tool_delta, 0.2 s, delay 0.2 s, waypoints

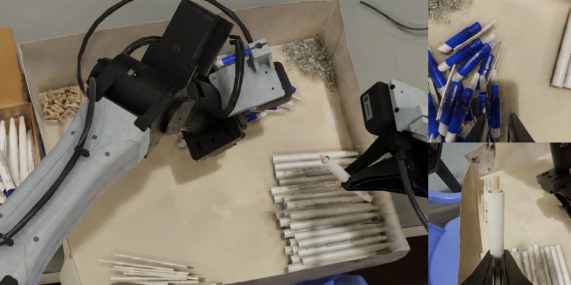R 137 681 170, -83 53 -18, -5 25 97, 8. L 23 821 281, 45 88 17, 36 0 -93, 18. Camera 856, 0 96 29, 100 0 0

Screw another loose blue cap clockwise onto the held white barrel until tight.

R500500500500500500492 L500500504499501499501
